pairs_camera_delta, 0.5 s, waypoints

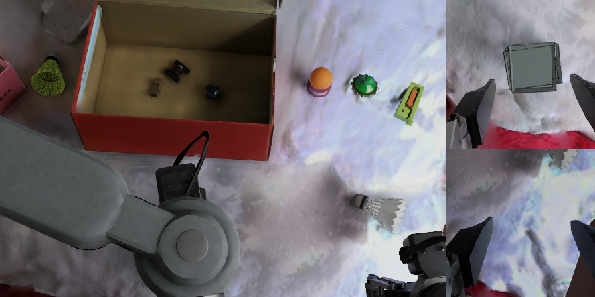R 224 167 798, -5 0 100, 99 -11 5, 65. L -42 152 836, -3 24 97, 99 -11 6, 60. Camera 975, 0 -42 -91

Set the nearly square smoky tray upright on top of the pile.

R: position x=+0 y=+0 z=+0 rotation rx=+0.0 ry=+0.1 rz=+0.0 grip=+1 | L: position x=+4 y=-22 z=-63 rotation rx=+0.4 ry=+0.7 rz=-0.2 grip=+1
